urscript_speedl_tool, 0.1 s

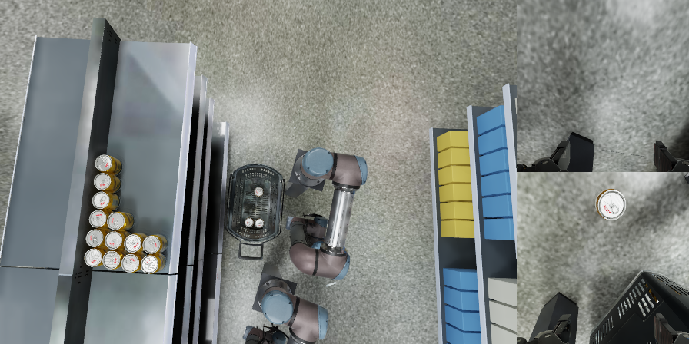R 242 2173 -10, -28 90 32, -87 -10 -49, 87. L 38 2214 -586, -10 91 41, -97 0 -23, 88. Camera 1300, 0 99 16, 100 0 0

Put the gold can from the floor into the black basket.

speedl(in_tool([0.240, 0.044, 0.170, 0.09, 0.03, -0.13]), a=5) # right
rq_move(0) # right
speedl(in_tool([0.000, 0.000, 0.000, 0.00, 0.00, 0.00]), a=5) # left
rq_move(0) # left
